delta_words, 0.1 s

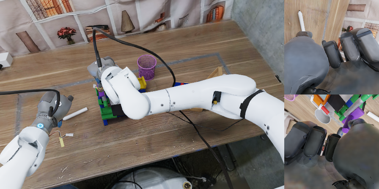R -162 679 494, -2 99 10, 26 10 -96, 13, tips -31 -158 224, -28 -178 225, -10 -145 131, 11 -149 125, 27 -153 115. L -291 694 399, -37 84 39, 21 -34 92, 34, tips -29 144 235, -29 185 235, -4 146 139, 19 148 135, 33 153 123. Camera 875, 0 83 55, 100 0 0

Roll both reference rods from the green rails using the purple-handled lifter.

R left 2 down 17 tipaway 0 close 13t500500500i500500500l500500500 L right 0 tipaway 0 open 1t500500500i500499500r500500500
